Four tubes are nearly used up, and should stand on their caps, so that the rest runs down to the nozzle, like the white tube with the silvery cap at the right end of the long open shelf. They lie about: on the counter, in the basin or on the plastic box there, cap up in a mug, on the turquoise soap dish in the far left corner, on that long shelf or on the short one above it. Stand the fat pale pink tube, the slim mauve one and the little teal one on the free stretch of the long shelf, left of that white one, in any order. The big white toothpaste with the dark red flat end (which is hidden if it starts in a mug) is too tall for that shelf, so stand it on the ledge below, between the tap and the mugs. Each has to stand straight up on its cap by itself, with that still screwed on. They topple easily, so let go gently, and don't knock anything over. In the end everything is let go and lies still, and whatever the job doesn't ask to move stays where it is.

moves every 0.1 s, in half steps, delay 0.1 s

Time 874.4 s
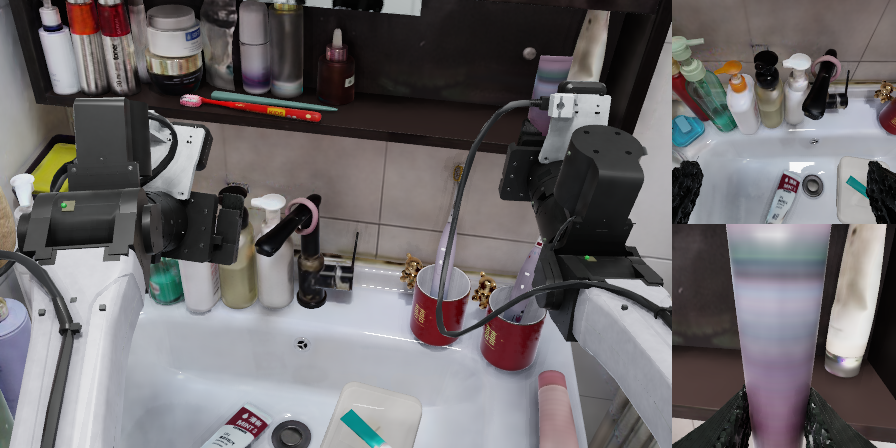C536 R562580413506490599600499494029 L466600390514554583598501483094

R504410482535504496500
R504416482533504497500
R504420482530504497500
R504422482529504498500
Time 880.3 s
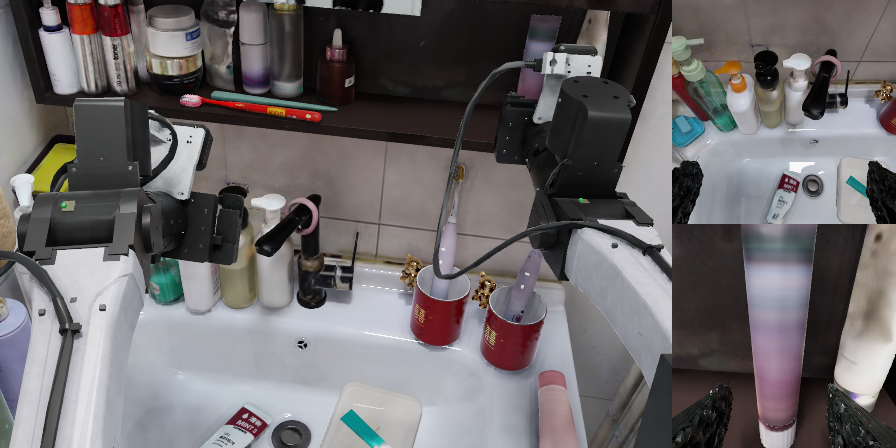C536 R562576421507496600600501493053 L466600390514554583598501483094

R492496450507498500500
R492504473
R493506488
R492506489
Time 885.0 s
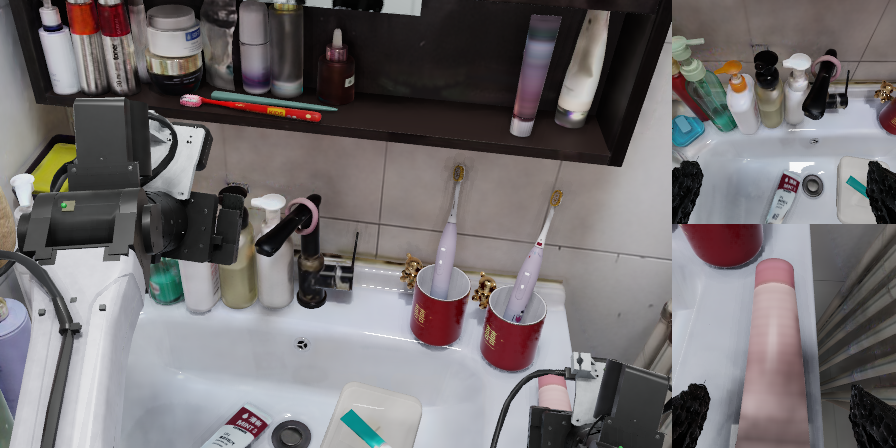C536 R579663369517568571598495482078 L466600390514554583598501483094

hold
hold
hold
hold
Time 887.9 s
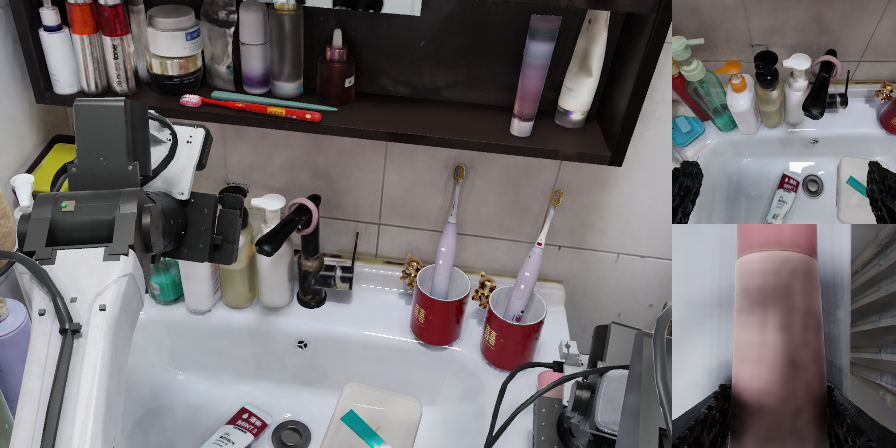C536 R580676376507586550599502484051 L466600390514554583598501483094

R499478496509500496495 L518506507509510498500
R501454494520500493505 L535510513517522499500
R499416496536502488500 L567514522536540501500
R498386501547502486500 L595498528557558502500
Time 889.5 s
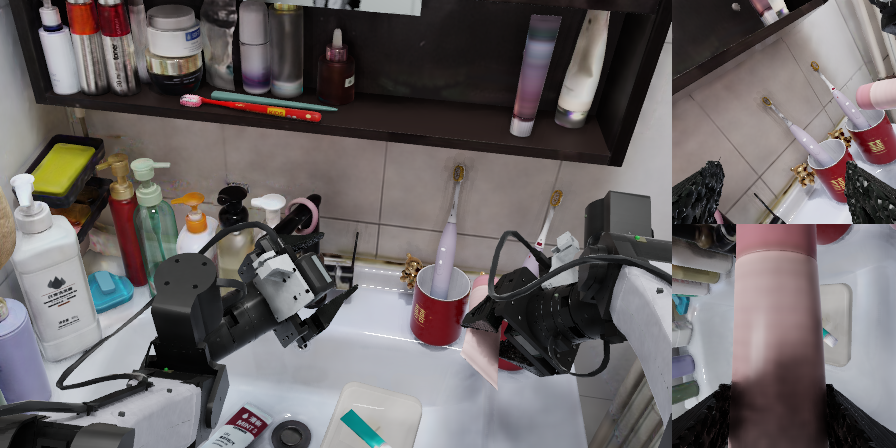C536 R545630379449573546570566472051 L506615389579491561554557438070

R396412476428504570500 L532510466532516506500
R404412480432502562500 L523504470526514505500
R417422483440500550500 L513494477522508503500
R428430485449500542500 L508492484514506502500
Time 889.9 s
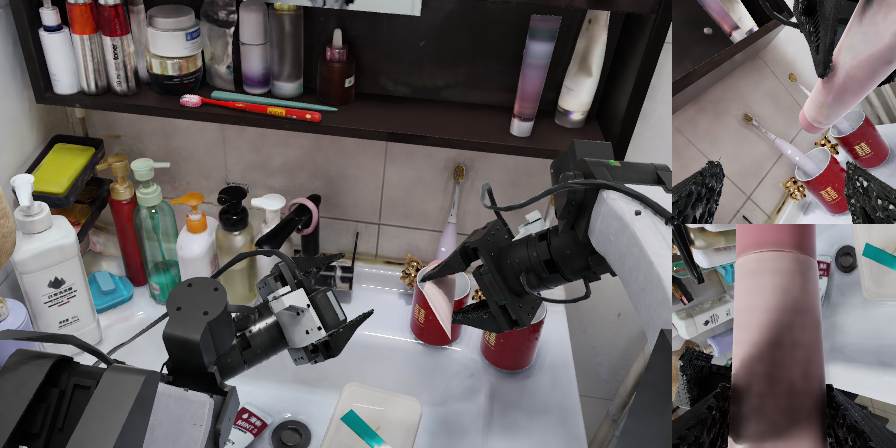C536 R532620381431566529551573454051 L511619386584488553548564440070

R443446481457500533500 L507494487511504502500
R456456478462500526500 L506500491506504501500
R470466477470500520500 L506500491
R480474477478500517500 L504504492
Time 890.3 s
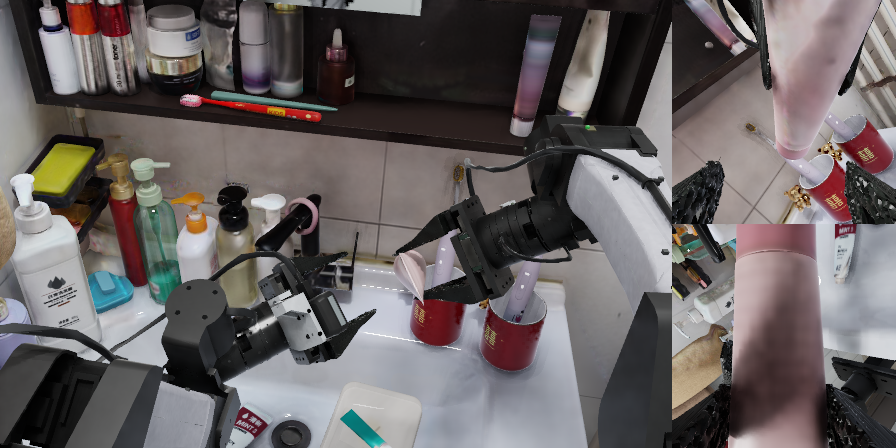C536 R524613383422560518541571443051 L511618385585485551546568443070

R485478477483500513500 L504504492
R486480478486500511500 L502504496
R487482480487498510500
R487482480487498510500
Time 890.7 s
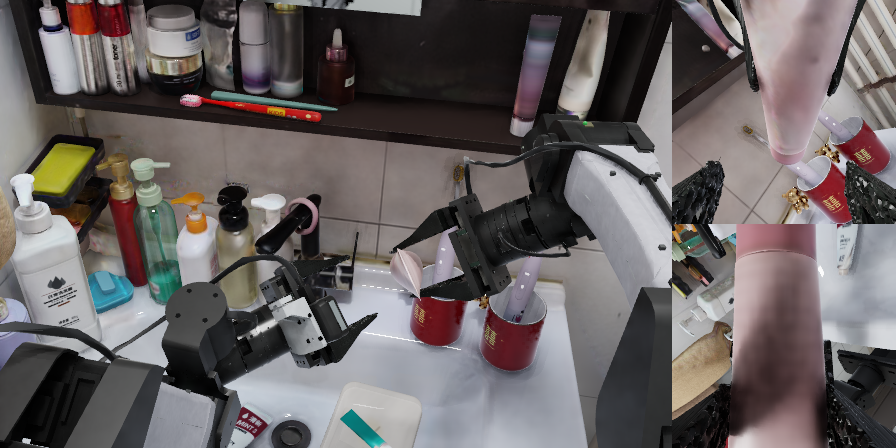C536 R523612382420558516539570439051 L512618384585485550545568443070

R489484483489498508500
R493490488492500506500
R497496492494500502500
R499500496
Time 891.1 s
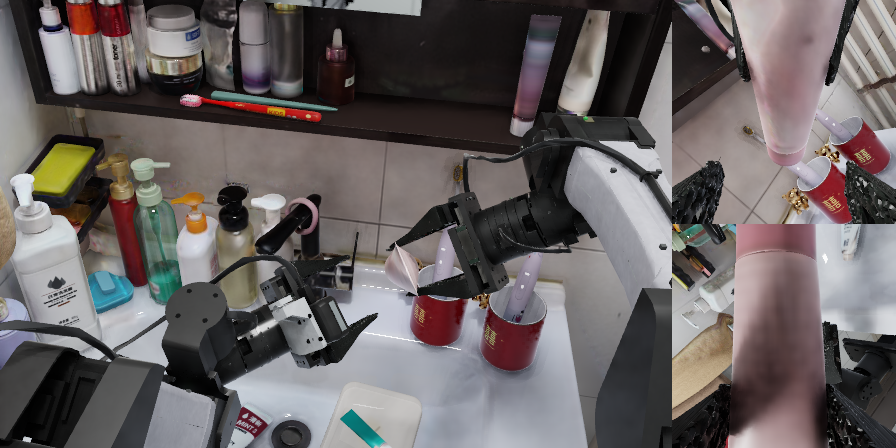C536 R522609380418556513536569437051 L512618384586485550545569443070

hold
hold
hold
hold
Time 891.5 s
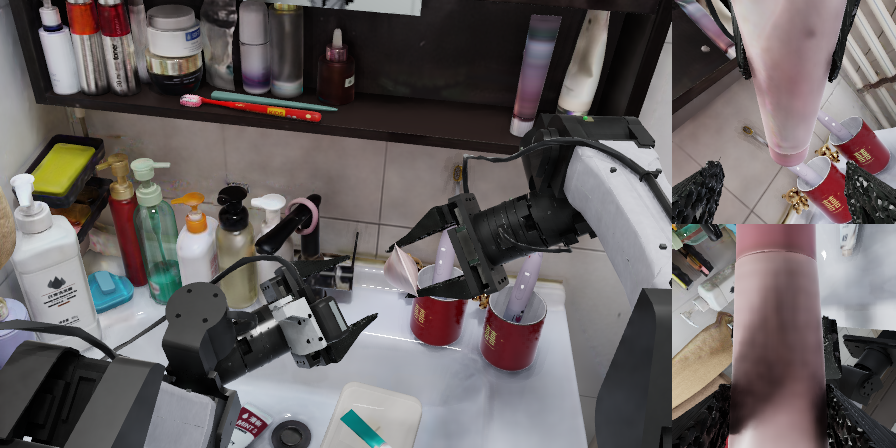C536 R521609380418556512536568436051 L512618384586485550545569443070

L523492507501506502500
L545484513503512500500
L563476523503516500500
L563464533506514498500
L551462531508510497500
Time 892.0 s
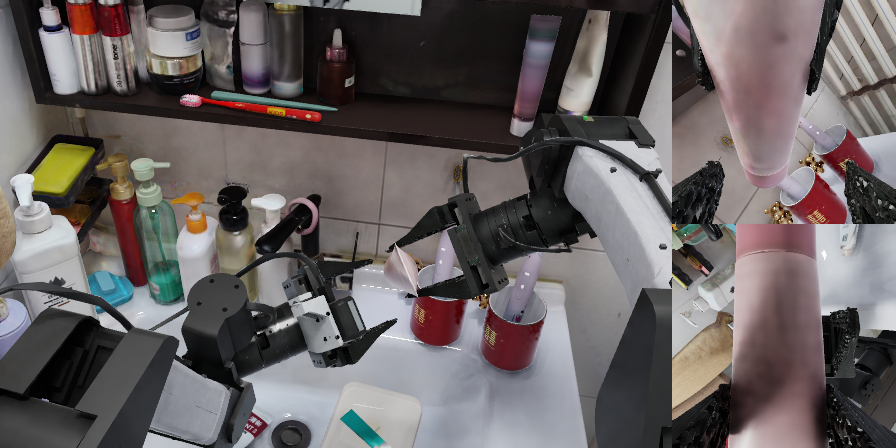C536 R521609380418556512536568436051 L518620384589487543540567438070

L543468530506506498500
L523470523508502497500
L512472519508498497500
L502478516505496496495
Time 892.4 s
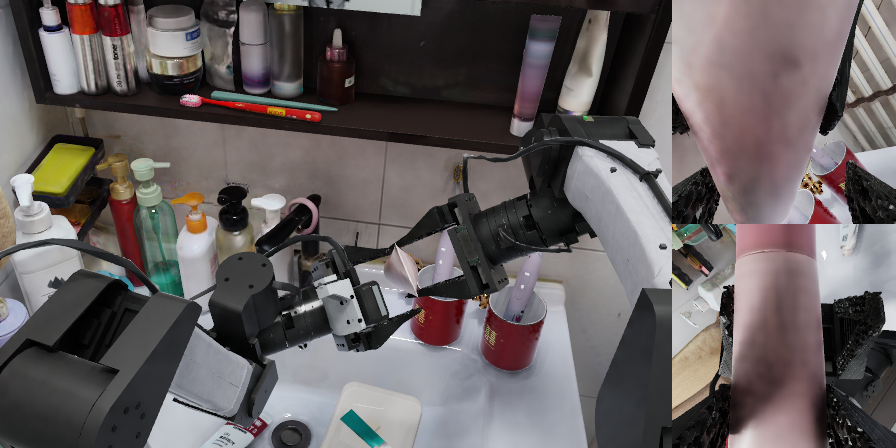C536 R521609380418556512536568436051 L526618387592487536535568435070

L501478514505496496495
L503476513505496496490
L503478513506496498490
L501482512506496498490
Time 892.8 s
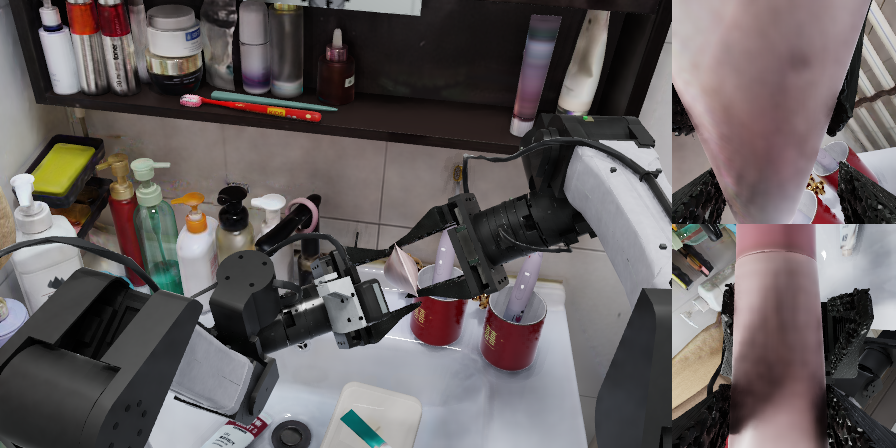C536 R521609380418556512536568436051 L526617387592487536535568436060

L500490507502496499490
L499496506500498500490
L501498504500498500490
L500500503500498500490
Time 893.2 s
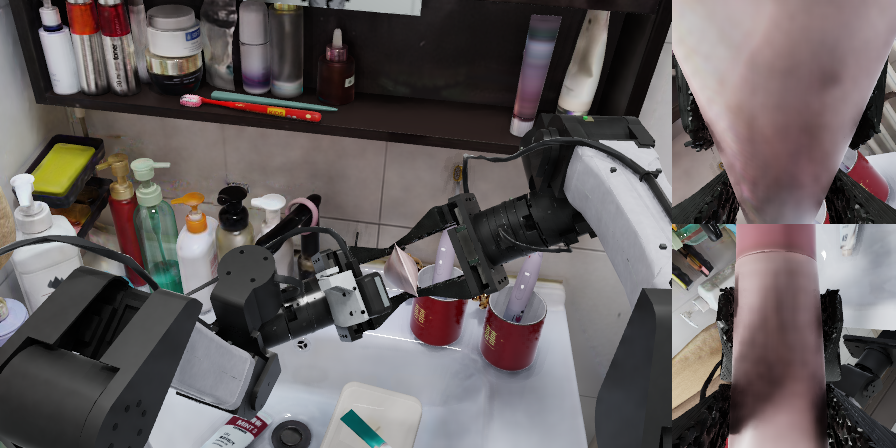C536 R521609380418556512536568436051 L526615388592485537536569438046

L500502500500500500490
L500502500498500501495
L500502500498500501495
L498502501500500500495
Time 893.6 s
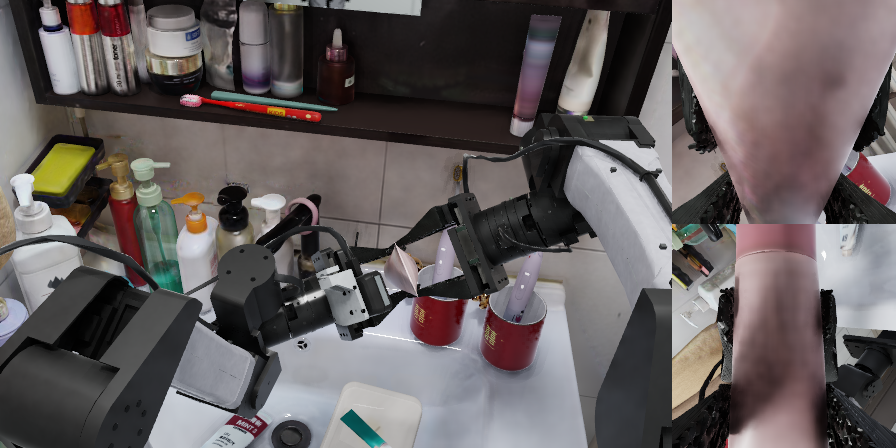C536 R521609380418556512536568436051 L526615388592485537537569438044

L498502501498500501505
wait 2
R500500500500500500514
R500500500500500500506
hold
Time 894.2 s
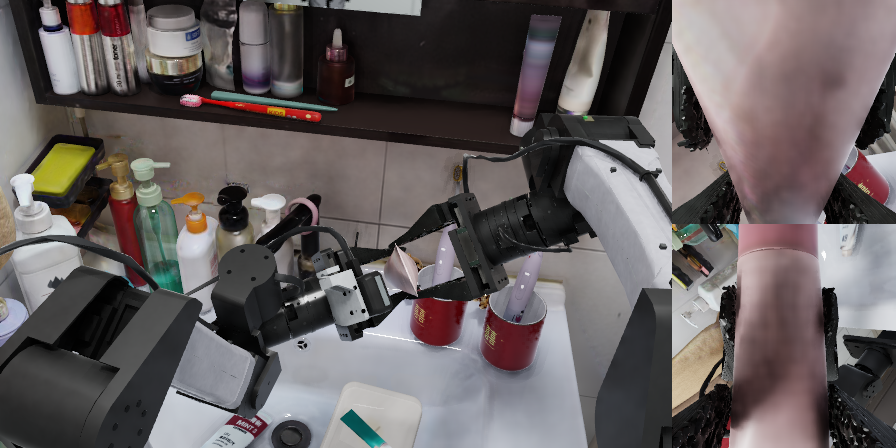C536 R521609380418556513536568436057 L526615389592486537536569437044

L499492498
L500490497
L500490497
L500490497
R500500500500500500515 L499490498
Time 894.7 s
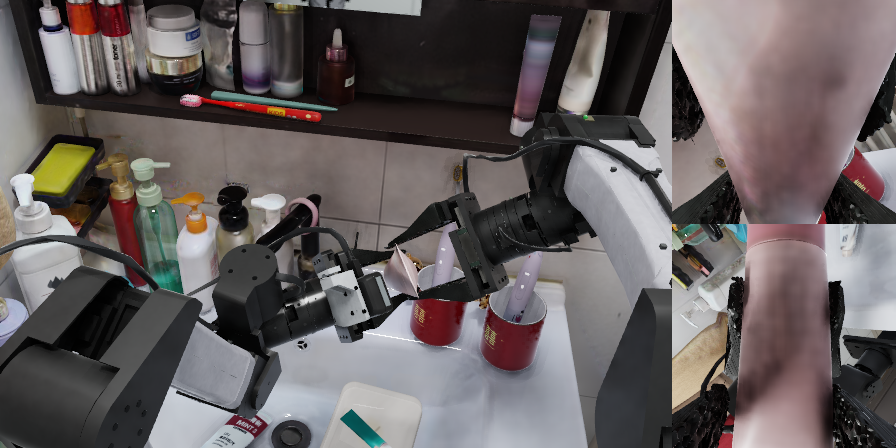C536 R521609380418556513536568436057 L526616389592487538536568436044

R500502500500500500515 L499490498
R500502500500500500509 L499490498
L500492497
L500492497
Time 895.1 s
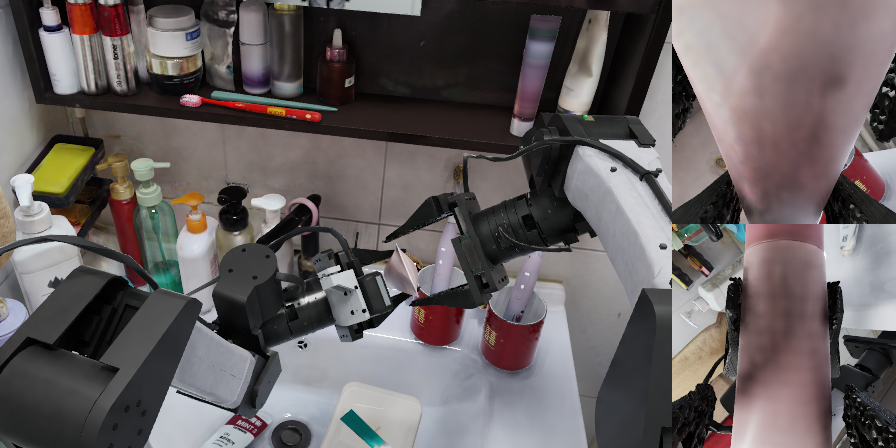C536 R521609380418556513536568436071 L526616389592487538536568436044

L500494497
R523486497506508501500 L500494497
R546470495513518500500 L500494497
R580446492532528496500 L499496498
R606424487551538491500
R606426490573530480500 L504478512492492493500
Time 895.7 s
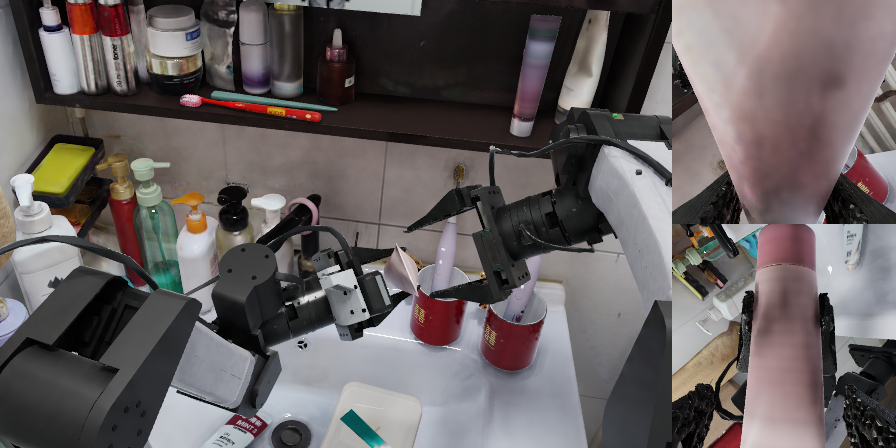C536 R529605380420555525530572438072 L526615389592486537536569437044

R594438498587518469500 L510458523483484488500
R581452514593506454500 L510430550463466475500
R577458525599502445500 L509422574442452466500
R571460524598500438500 L494436598422436461500
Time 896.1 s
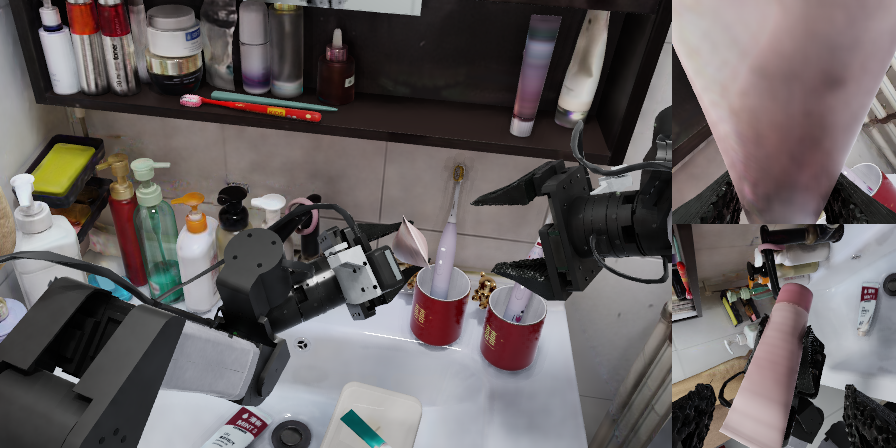C536 R543594379432548555535587466072 L528603390588478543546566440044

R570460519595500433500 L479456614410424461500
R566458517591502428500 L468472613408418462500
R565458516587504426500 L462478605412418464500
R564460511582506423500 L467480583429428469500
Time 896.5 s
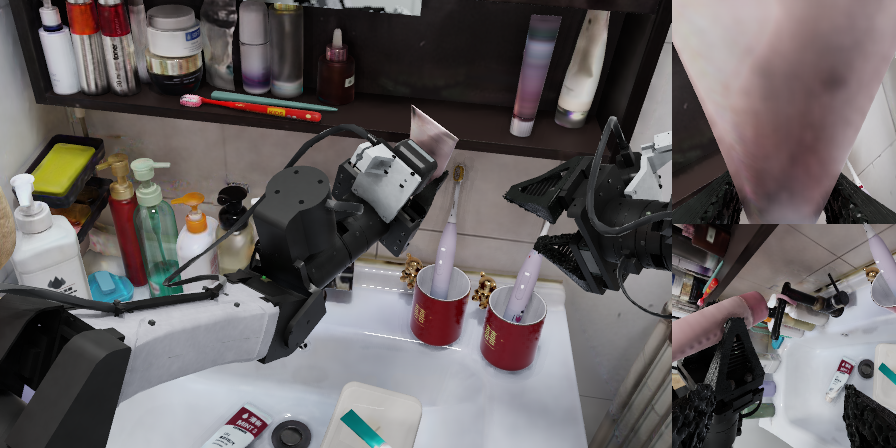C536 R552590380444538574558581502072 L530585402566479572574534442044

R566458510579508419500 L474480565444440472500
R567456509577512416500 L484500555455452481500
R568458506576514415500 L495516549463462488500
R567464502568518418500 L500524543468468491500
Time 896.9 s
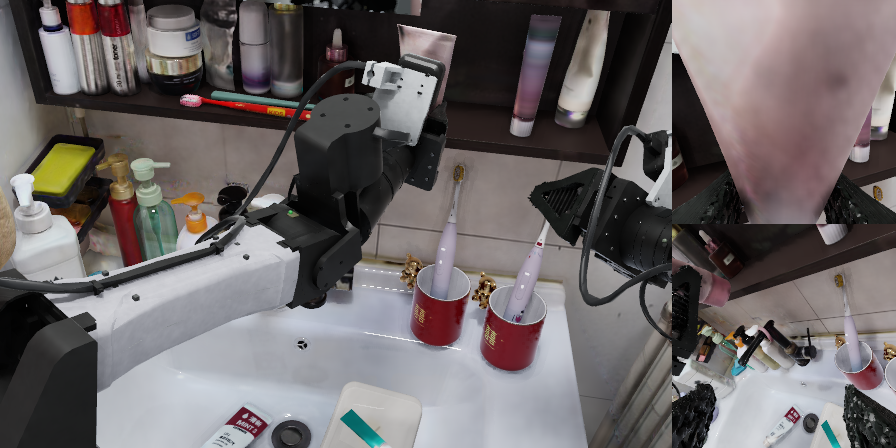C536 R560587381456527586581554524072 L528572410542485590591510459044

R563468497562520423500 L503518538472472493500
R555472496550520434500 L507512532477476493500
R549476495542520443500 L507508530481480495500
R543480497532518453500 L507520522485486497500
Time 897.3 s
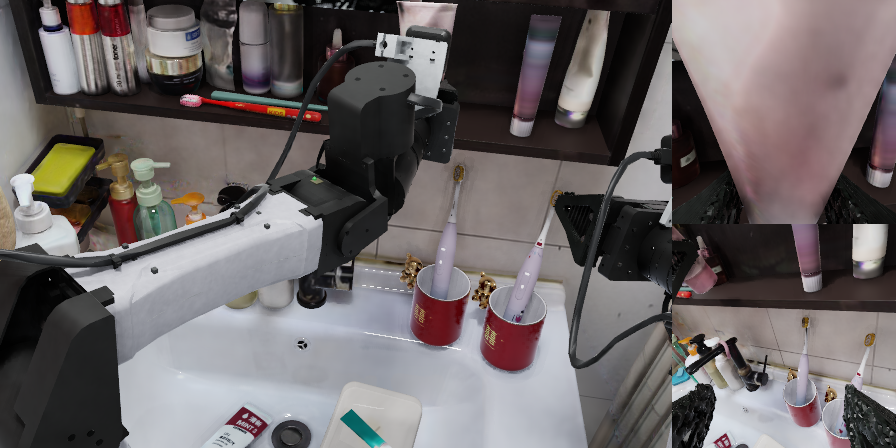C536 R567585380468516593593521528072 L528568414530490595595501470044

R538484497526518462500 L506532518486490501500
R530486497519516473500 L508540514487494503500
R525488496514514479500 L511538512488498504500
R520486497511512484500 L513534510490498503500
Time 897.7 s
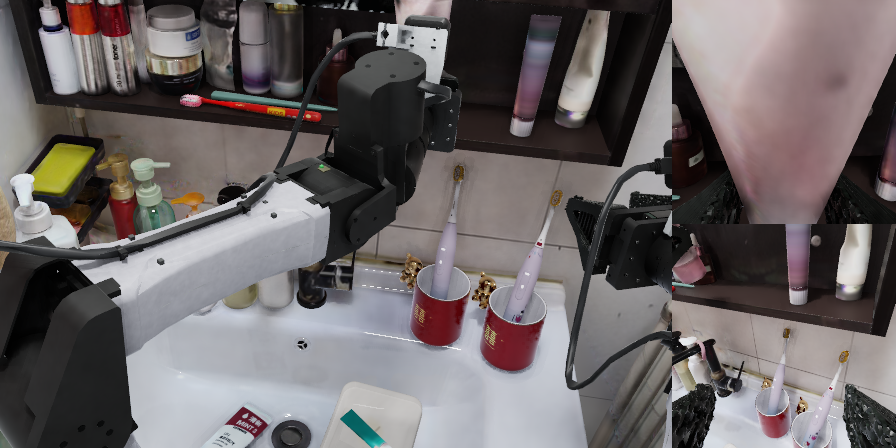C536 R569584380473512595596507527072 L527567415525492596597499475044

R520490497510512487500 L514532509490500503500
R520490497509510488500 L512526509492500503500
R519490498509510488500 L506516505
R516492498507508492500 L501504502
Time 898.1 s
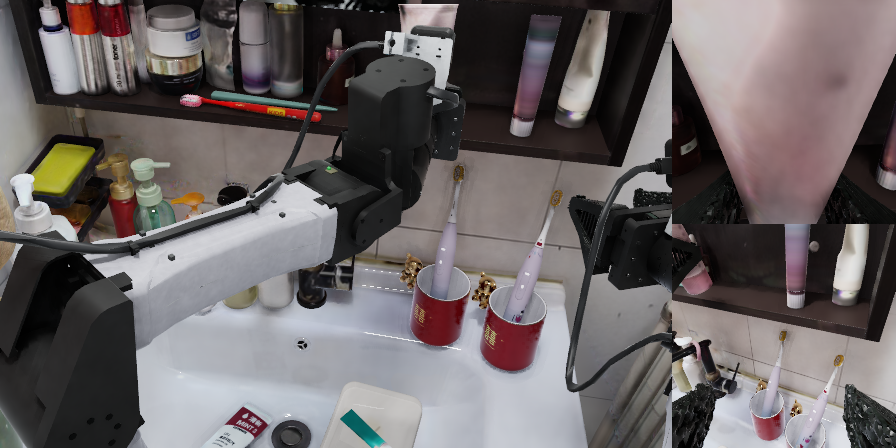C536 R570584380474510596597503525072 L528571416525496597597499475044

R509496498504506495500
R504500499 L500496500
R503500500 L500496500
L500496500
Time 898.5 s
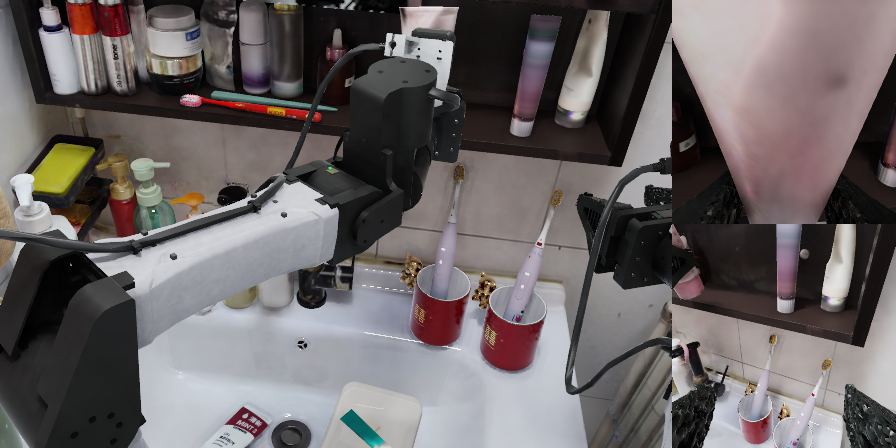C536 R572583379478509597597499522072 L528572417525497597597499475044

hold
hold
L519500518498500501500
L538504536498498504500
L556512553
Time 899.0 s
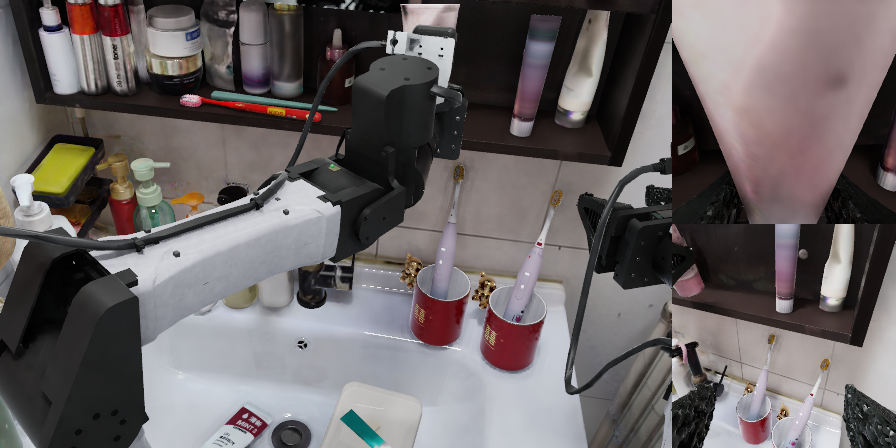C536 R572583379478509597598499522072 L529571417525497597597499475044

L560524560495500506500
L553528553495500506500
L544522544496500505500
L526520528
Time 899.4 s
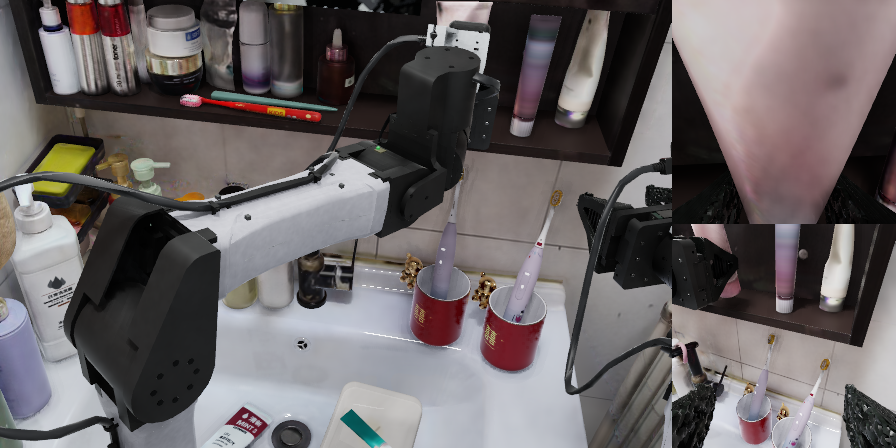C536 R572583379478509597598499522072 L540574427524499597597501476044

L517522519496500505500
L510522510496500505500
L506520508
L504520505496500505500
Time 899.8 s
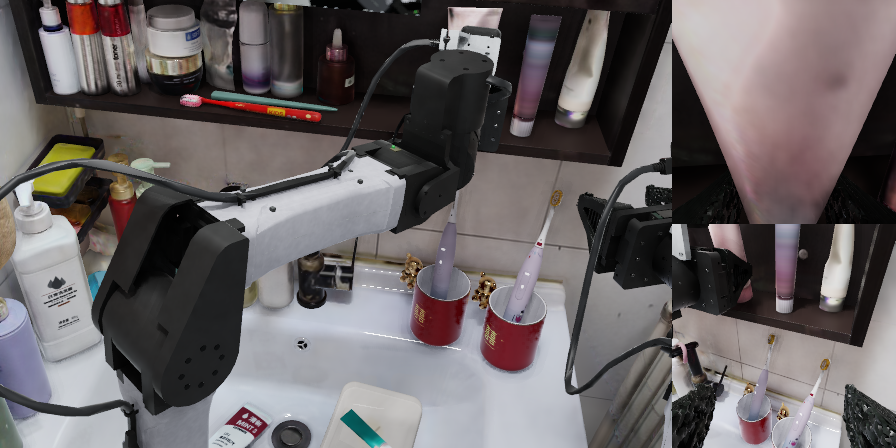C536 R572583379478509597598499522072 L543577430524501597597502476044

L502520503495500506500
L502520506492500506500
L502520506490500507500
L502518506489500506500
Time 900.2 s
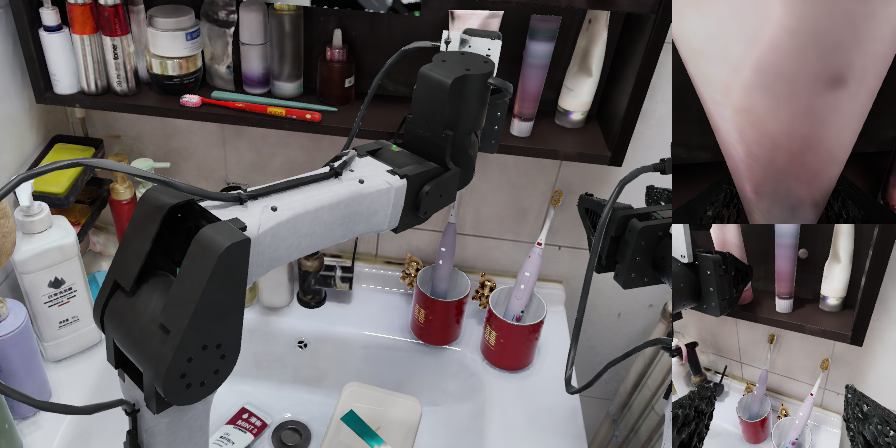C536 R572583379478509597598499522072 L543577431524502597597502476044

L501518504489500506500
L500520507486500505500
L500520507486500505500
L500522507486500505500
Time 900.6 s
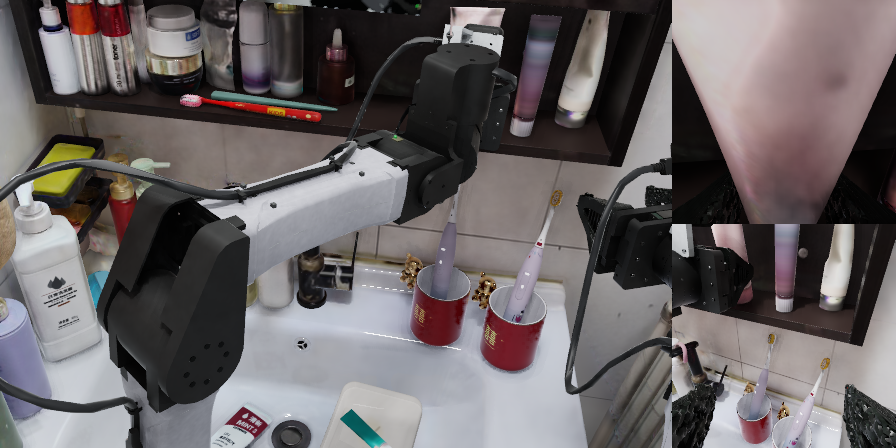C536 R572583379478509597598499522072 L543577431524505597597503476044

L499524506485500507500
L498526507485500507500
L498524507485500507500
L498524507488502507500
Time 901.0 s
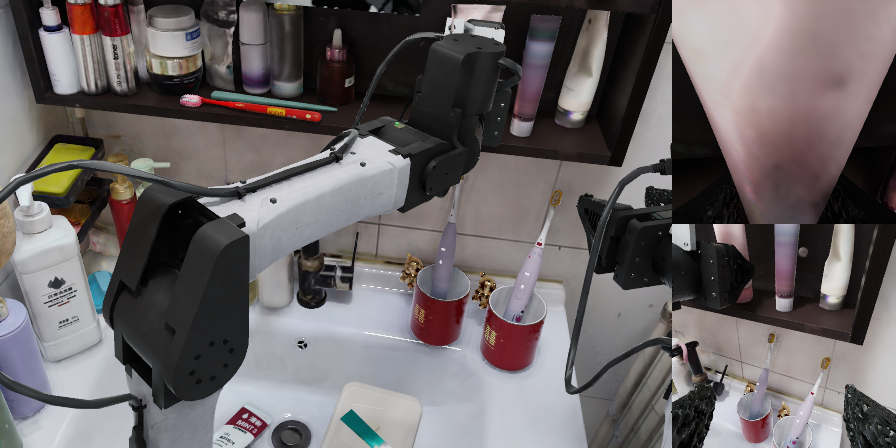C536 R572583379478509597598500522072 L543577431524511597597503476044

L498524507488502507500
L500524507486502505500
L502522509486502505500
L500522507485502504500
